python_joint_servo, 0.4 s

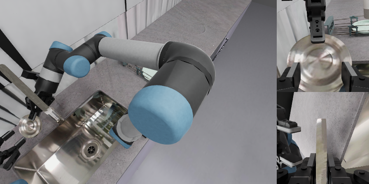R joints -178 -110 128 -95 -34 -25, 288 46 536, -14 83 -54, 25 -50 -83, 11. L joints -198 -99 159 -217 -145 29, 263 142 531, 25 -94 -22, -96 -22 -17, 44. Camera -196 -4 1077, 35 -44 -83, -79 -62 0
right.servo_j([-3.115, -1.918, 2.231, -1.660, -0.587, -0.430])
right.gripper.move(0.011)
left.servo_j([-3.461, -1.729, 2.774, -3.791, -2.523, 0.500])
left.gripper.move(0.044)

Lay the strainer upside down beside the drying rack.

right.servo_j([-3.117, -1.916, 2.227, -1.663, -0.588, -0.427])
right.gripper.move(0.000)
left.servo_j([-3.458, -1.729, 2.774, -3.791, -2.525, 0.501])
